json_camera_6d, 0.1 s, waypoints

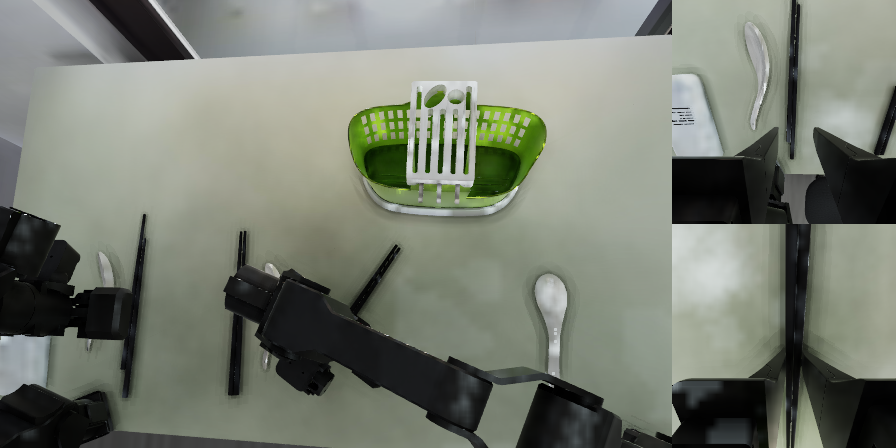R 8 148 758, 18 23 96, -80 -53 28, 11. L -333 127 722, 16 24 96, 99 0 -17, 32. Camera 775, -16 -22 -96
{"right": {"position": [0.008, 0.148, 0.758], "rotation": [-0.574, 0.814, -0.090, -0.799, -0.532, 0.281], "gripper": 0.011}, "left": {"position": [-0.333, 0.127, 0.722], "rotation": [0.035, -0.971, 0.235, 0.986, -0.005, -0.165], "gripper": 0.032}}

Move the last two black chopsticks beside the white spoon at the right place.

{"right": {"position": [0.008, 0.178, 0.697], "rotation": [-0.573, 0.814, -0.094, -0.800, -0.531, 0.280], "gripper": 0.005}, "left": {"position": [-0.333, 0.127, 0.722], "rotation": [0.045, -0.970, 0.239, 0.986, 0.004, -0.166], "gripper": 0.032}}
